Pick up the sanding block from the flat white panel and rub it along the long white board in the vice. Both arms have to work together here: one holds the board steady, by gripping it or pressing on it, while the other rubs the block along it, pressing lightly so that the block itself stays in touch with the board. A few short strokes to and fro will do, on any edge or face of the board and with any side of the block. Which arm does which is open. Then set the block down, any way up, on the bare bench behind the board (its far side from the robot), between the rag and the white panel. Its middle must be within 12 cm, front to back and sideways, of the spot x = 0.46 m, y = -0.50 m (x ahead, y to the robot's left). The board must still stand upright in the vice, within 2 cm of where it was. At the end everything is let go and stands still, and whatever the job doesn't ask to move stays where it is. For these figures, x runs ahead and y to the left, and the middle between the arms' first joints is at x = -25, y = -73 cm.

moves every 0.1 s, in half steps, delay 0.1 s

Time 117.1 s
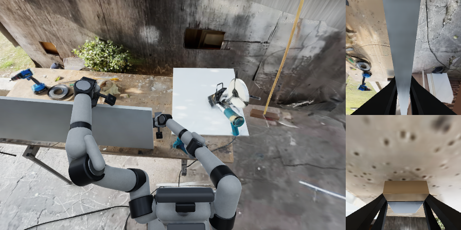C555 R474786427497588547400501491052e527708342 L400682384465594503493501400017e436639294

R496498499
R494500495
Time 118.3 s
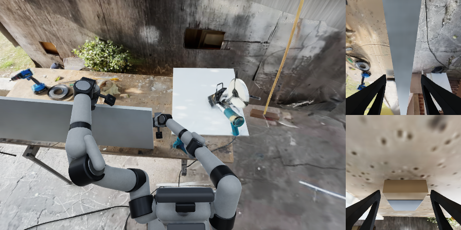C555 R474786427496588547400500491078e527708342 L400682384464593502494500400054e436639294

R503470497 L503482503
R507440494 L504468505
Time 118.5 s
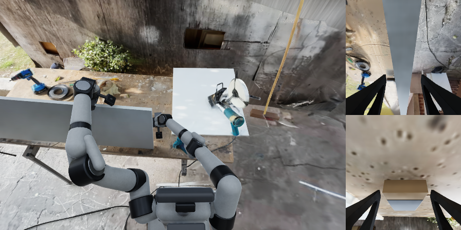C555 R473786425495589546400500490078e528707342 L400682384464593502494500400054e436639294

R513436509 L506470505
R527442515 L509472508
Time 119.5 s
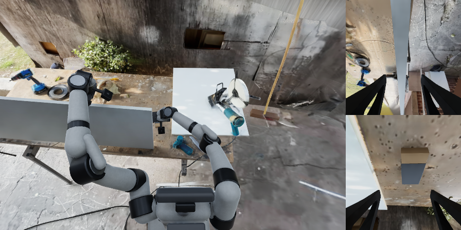C555 R479767425495588547400500491078e542700344 L399672383464593502495500400054e437639295

R509484502 L511490507
R511484503 L511490507
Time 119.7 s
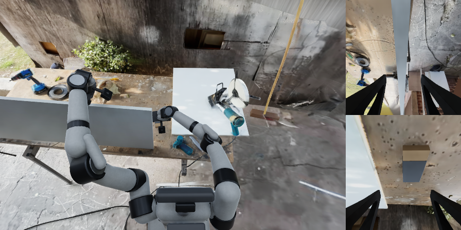C555 R479765425495588547400500491078e543699344 L398671383464593502495500400054e437639295

R511482503 L510490505
R509484503 L510490505
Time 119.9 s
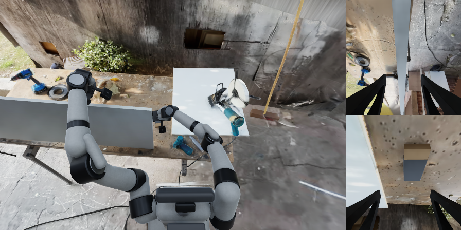C555 R480764425495588547400500490078e544698344 L398671383464593502495500400054e437639295

R505490503 L512492507
R504494501 L512494507
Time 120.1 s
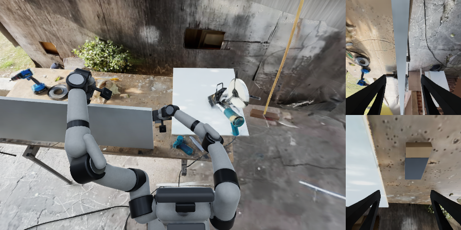C555 R481763425496588547400500491078e545698344 L398670383464593502495500400054e437639295

R502496501 L511496507
R502498501 L511498507
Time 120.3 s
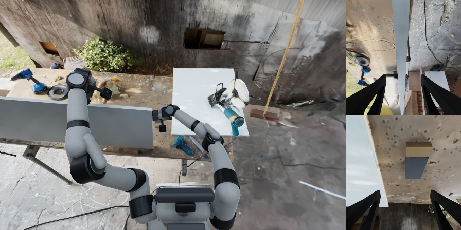C555 R481763425495588547400500490078e545698344 L398670383464593502495500400054e437639295

R502498501 L511496507
R502498501 L511496507
R502498501 L511496507
R502498501 L512496505
R502498501 L512496505
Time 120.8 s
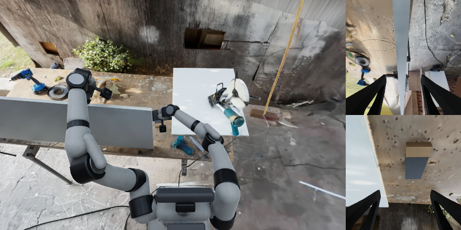C555 R481763425495588547400500490078e545698344 L399670383464593502495500400054e437639296

R502498501 L507498504
R502498501 L507498504
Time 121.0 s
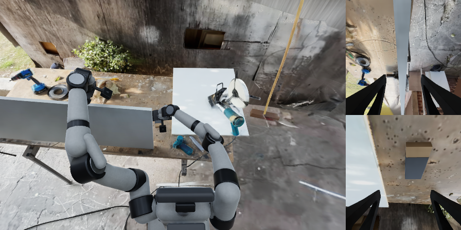C555 R481763425496588547400500491078e545698344 L399670383464593502495500400054e437639296

L507498504
L507498504
L507498504
L505498503
L503498503
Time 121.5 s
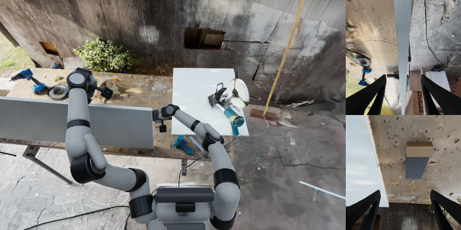C555 R481763425496588547400500491078e545698344 L399670384464593502495500400054e437639296

hold
hold
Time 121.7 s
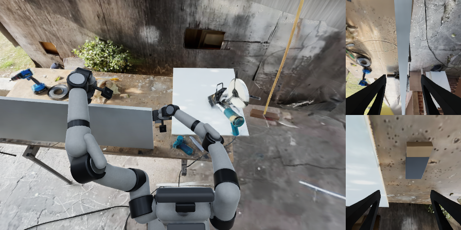C555 R481763425496588547400500491078e545698344 L400670384464593502494500400054e437639296

hold
hold
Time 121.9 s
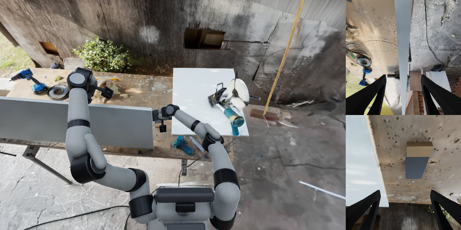C555 R481763425496588547400500491078e545698344 L400670384464593502494500400054e437639296

hold
hold
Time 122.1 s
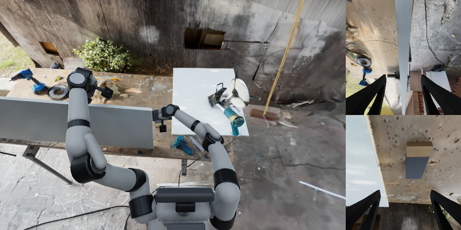C555 R481763425496588547400500491078e545698344 L400670384464593502494500400054e437639296

hold
hold
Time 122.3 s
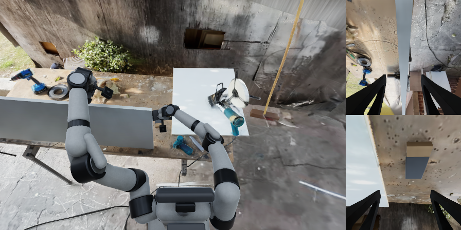C555 R481763425496588547400500491078e545698344 L400670384464593503494500400054e437639296

hold
hold
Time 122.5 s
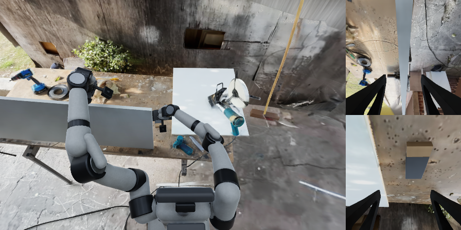C555 R481763425496588547400500491078e545698344 L400670384464593503494500400054e437639296

hold
hold
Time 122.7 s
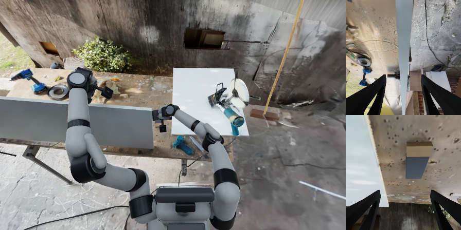C555 R481763425496588547400500491078e545698344 L400670384464593503494500400054e437639296

hold
hold
